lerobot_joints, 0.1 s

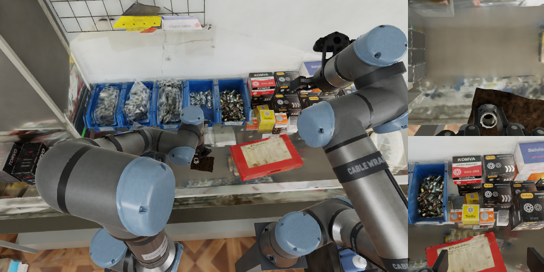R joints -73 -53 -113 -77 81 17, 371 -343 410, 47 -1 -88, -3 -100 0, 87. L joints -108 -98 -130 -41 90 -18, 360 17 24, 0 -1 -100, 0 -100 1, 22. Camera -133 5 964, 54 -3 -84, -6 -100 -1
{"right_j1.pos": -72.7, "right_j2.pos": -53.1, "right_j3.pos": -112.6, "right_j4.pos": -77.3, "right_j5.pos": 81.2, "right_j6.pos": 16.8, "right_grip.pos": 100, "left_j1.pos": -108.0, "left_j2.pos": -98.3, "left_j3.pos": -130.3, "left_j4.pos": -41.4, "left_j5.pos": 89.8, "left_j6.pos": -18.1, "left_grip.pos": 25}

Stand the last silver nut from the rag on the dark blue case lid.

{"right_j1.pos": -72.7, "right_j2.pos": -53.1, "right_j3.pos": -112.6, "right_j4.pos": -77.3, "right_j5.pos": 81.2, "right_j6.pos": 16.8, "right_grip.pos": 100, "left_j1.pos": -107.9, "left_j2.pos": -98.3, "left_j3.pos": -130.2, "left_j4.pos": -41.6, "left_j5.pos": 89.8, "left_j6.pos": -18.1, "left_grip.pos": 0}
